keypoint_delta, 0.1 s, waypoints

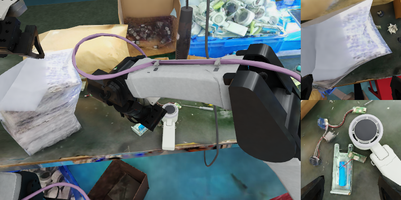R -22 471 367, 25 85 47, 76 13 -64, 63. L -314 255 384, 4 89 45, 99 1 -11, 90. Camera 569, -3 75 66, 100 4 0

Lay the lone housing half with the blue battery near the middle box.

R481516502514495506519491497
